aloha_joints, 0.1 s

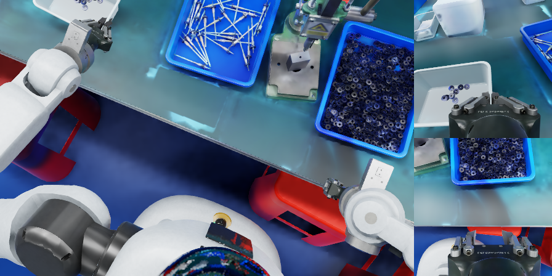R joints 28 27 -93 139 140 -9 67, 292 -199 110, 24 1 -97, 3 -100 0, 51. L joints 108 -35 -50 -114 -53 36 -12, 445 459 79, 72 8 -69, -6 -98 -17, 3. Camera 92 39 1241, 16 7 -99, 42 -91 0
[1.878, -0.615, -0.868, -1.984, -0.932, 0.625, -0.205, 0.03, 0.492, 0.472, -1.628, 2.425, 2.449, -0.159, 1.170, 0.50]

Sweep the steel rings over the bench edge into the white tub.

[1.790, -0.594, -0.761, -1.901, -0.928, 0.589, -0.209, 0.00, 0.491, 0.472, -1.626, 2.425, 2.449, -0.159, 1.170, 0.50]
